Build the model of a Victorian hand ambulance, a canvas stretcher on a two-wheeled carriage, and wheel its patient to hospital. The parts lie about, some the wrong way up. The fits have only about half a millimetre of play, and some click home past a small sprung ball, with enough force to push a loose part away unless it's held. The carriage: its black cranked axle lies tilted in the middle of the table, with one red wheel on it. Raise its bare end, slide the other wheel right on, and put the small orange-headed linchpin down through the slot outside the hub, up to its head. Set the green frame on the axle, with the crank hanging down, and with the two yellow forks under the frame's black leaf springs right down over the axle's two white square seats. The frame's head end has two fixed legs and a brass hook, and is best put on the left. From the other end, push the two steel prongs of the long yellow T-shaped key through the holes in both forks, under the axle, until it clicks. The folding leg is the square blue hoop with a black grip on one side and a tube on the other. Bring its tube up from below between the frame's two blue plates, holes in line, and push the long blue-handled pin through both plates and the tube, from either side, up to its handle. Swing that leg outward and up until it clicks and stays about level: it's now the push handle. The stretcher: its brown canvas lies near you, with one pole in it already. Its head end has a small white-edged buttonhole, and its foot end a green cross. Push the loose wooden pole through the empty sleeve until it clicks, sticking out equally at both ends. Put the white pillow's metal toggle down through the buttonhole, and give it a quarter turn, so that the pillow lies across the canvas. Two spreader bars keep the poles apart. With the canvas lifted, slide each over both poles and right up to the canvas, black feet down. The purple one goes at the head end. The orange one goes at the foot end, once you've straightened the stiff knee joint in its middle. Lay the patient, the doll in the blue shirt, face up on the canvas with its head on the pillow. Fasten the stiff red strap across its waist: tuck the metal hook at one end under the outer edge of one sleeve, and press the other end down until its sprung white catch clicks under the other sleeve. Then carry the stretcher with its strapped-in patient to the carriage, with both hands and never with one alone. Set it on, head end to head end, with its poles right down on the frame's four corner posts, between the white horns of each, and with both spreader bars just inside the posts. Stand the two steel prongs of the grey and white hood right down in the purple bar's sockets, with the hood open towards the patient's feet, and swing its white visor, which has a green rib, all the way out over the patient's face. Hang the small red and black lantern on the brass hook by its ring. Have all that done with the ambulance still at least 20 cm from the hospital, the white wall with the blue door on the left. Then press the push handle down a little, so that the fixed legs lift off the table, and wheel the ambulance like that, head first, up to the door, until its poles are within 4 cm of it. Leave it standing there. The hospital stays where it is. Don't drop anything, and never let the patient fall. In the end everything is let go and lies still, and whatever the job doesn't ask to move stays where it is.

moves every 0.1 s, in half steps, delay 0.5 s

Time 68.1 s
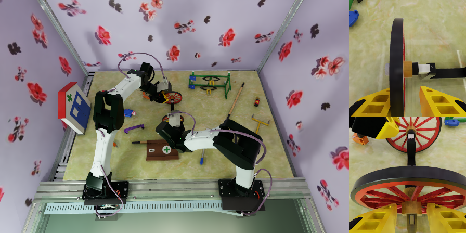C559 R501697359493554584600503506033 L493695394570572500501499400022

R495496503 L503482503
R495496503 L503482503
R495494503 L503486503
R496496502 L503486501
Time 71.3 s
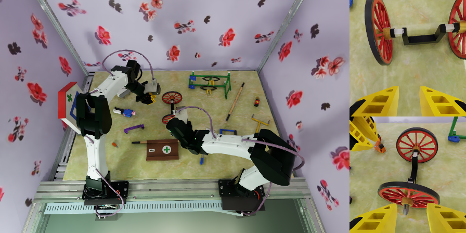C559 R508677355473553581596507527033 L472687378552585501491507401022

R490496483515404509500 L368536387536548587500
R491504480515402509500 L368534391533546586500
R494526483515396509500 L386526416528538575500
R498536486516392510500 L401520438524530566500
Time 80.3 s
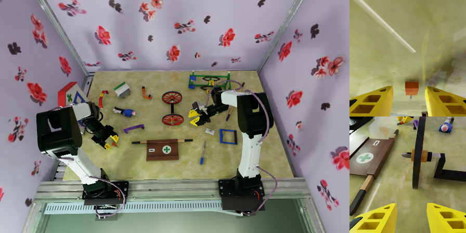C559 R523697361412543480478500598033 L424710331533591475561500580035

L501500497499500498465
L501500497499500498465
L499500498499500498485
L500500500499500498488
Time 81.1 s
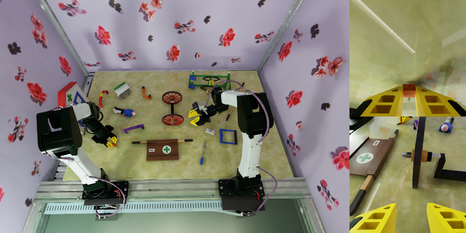C559 R523697361412543480478500598033 L424710331533591475561500580013

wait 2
L502472499
L504446500
L534426511518508510490
L561410527537516518490
L594408536557524529490
L604422536562524533490
L600444540565520536490
L592452557570514538490
L592454570579512538490
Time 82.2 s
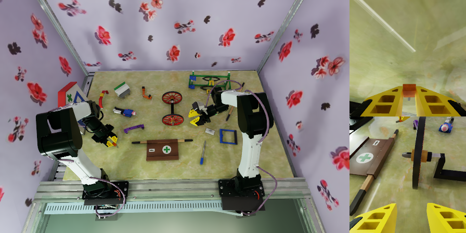C559 R523697361412543480478500598033 L431701333529594482567494574013

L596448579588512539490
L599444586594512536490
L603436594599514534490
L607434598603514532490
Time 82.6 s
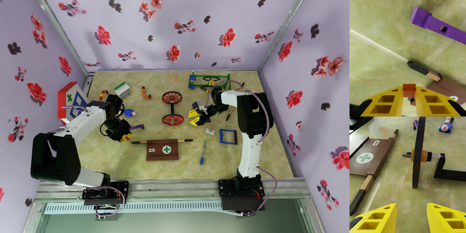C559 R523697361412543480478500598033 L452693334513599504582487555013

L614432604603516532490
L624426606606516528490
L632414609609520522490
L623414600603520518490
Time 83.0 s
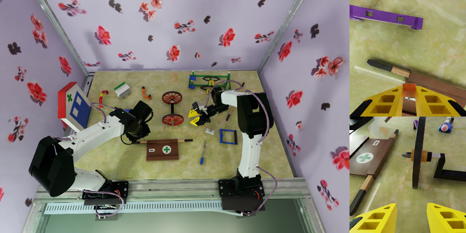C559 R523697361412543480478500598033 L468690338500595532593488535013

L612416589595518516490
L579436571575508505490
L551456554556500498490
L524458537541494492490
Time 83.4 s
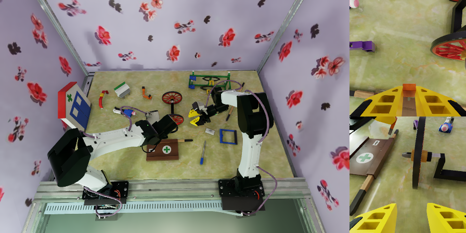C559 R523697361412543480478500598033 L488690347493573569599499511013

L510460526530492493490
L507458519524492491490
L506460517521492493490
L504464514519492493490
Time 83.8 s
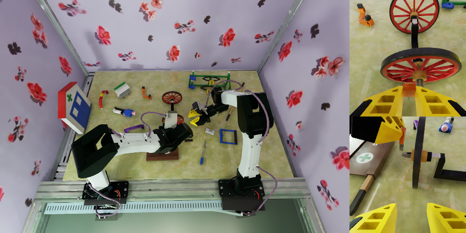C559 R523697361412543480478500598033 L499689354497553585600505500013

L502466514518492492490
L503470512516492492490
L502476510513494494490
L501484506509496496490
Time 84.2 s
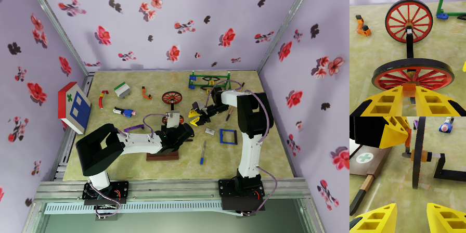C559 R523697361412543480478500598033 L500689355497549587600505500013

L500490504
L501498502
hold
L499504498
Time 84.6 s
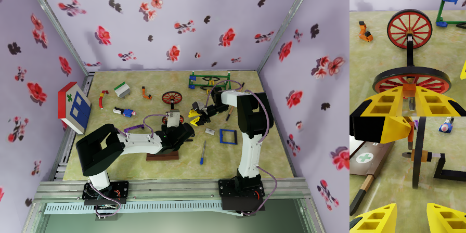C559 R523697361412543480478500598033 L500686356496543590600503503013

L499504498
L499504498
L499504498
L499504498
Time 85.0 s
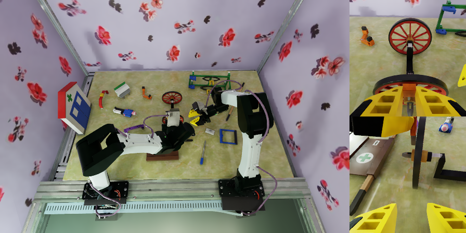C559 R523697361412543480478500598033 L501684357495540591600501504013

L499504498
L499504498
L499504498
L502506495
L504510489499502503490
L506510489
L505514491
L500514496
L497510499
L498506501
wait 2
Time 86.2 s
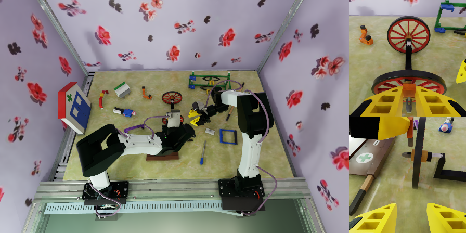C559 R523697361412543480478500598033 L502685356497541591600502503013

hold
L503500503
L505500502
L503498503
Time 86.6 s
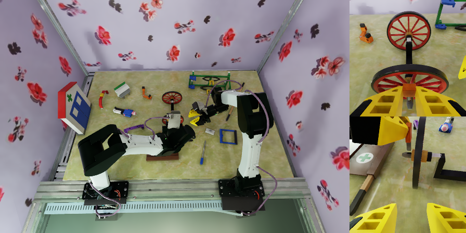C559 R523697361412543480478500598033 L501687355496542591600504503013

L503496503
L503492503
L503494503
L503494503
L503494503
L503494501
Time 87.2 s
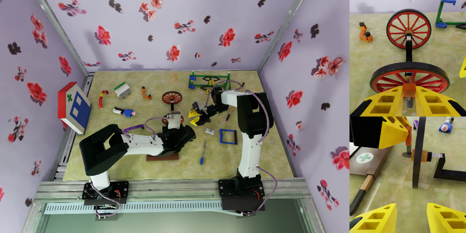C559 R523697361412543480478500598033 L501688356496542591600504503013

L503494501
L503494501
L503496501
L504496500
L503496501
L503496501
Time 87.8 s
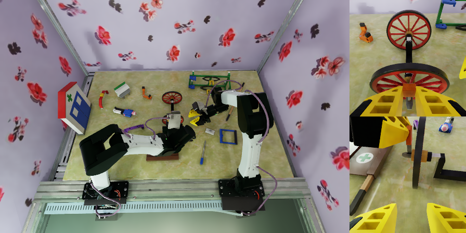C559 R523697361412543480478500598033 L501687356495541591600503503013

L503496501
L503496501
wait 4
L498504501
L497506499
L497510499
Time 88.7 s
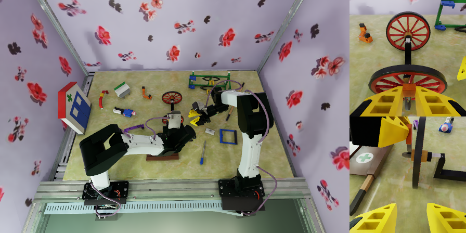C559 R523697361412543480478500598033 L502687356496541591600502503013

L497514499
L497514499
L496514500
L493512499
L493512499
L493512499
L493512499
L493512499
